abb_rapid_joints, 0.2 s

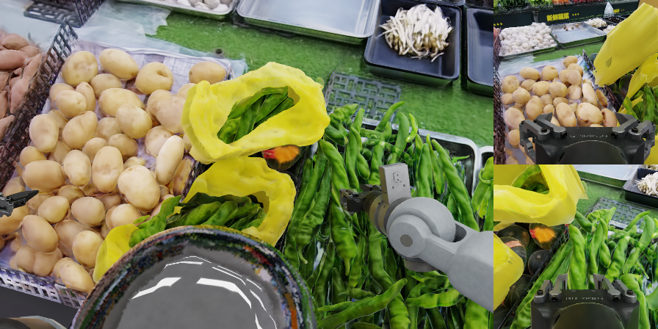R joints 11 34 -70 117 102 -25 38, 517 -111 141, 59 31 -75, 45 -89 -1, 42. L joints 142 -52 -113 -121 -52 36 52, 301 465 291, 74 -30 -60, -38 -93 0, 102. Camera -35 -39 1069, 51 14 -85, 26 -96 0
T_ROB_R: MoveAbsJ [10.8,34.3,-70.4,116.6,101.9,-25.3,37.8], vmax, fine, tool0;
T_ROB_R: g_MoveTo 42.0;
T_ROB_L: MoveAbsJ [142.1,-52.0,-112.7,-121.1,-51.6,35.7,51.7], vmax, fine, tool0;
T_ROB_L: g_MoveTo 101.8;

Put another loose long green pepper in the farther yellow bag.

T_ROB_R: MoveAbsJ [9.2,36.8,-71.4,113.4,99.3,-23.5,36.2], vmax, fine, tool0;
T_ROB_R: g_MoveTo 41.9;
